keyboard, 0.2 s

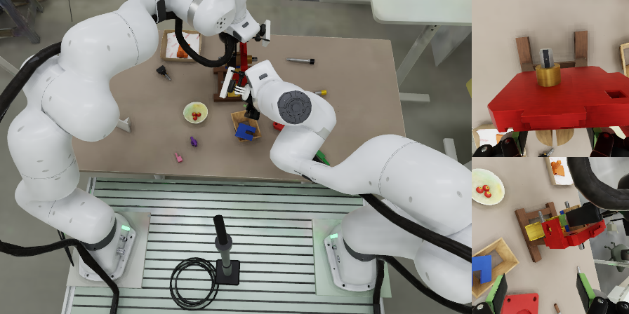R 56 872 576, -21 76 62, 28 -56 78, 88. L -5 932 733, 1 100 1, 3 1 -100, 76. Camera 1076, 1 92 38, 100 -1 0

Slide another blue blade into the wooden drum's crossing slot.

R> d3 f19 s7 k8 j2 x10 L> x1
